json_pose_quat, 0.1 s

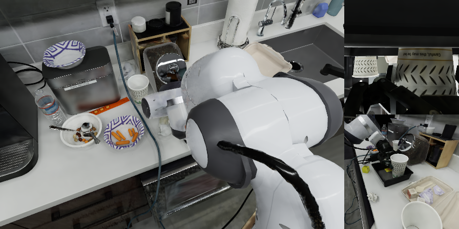R 503 -444 74, -13 -92 -36, 99 -15 1, 88. Camera 165 112 759, 43 -41 -80, -68 -73 0
{"arm": {"position": [0.503, -0.444, 0.074], "rotation": [0.373, 0.626, 0.536, -0.427], "gripper": 0.088}}

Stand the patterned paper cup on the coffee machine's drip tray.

{"arm": {"position": [0.503, -0.443, 0.074], "rotation": [0.369, 0.624, 0.538, -0.430], "gripper": 0.080}}
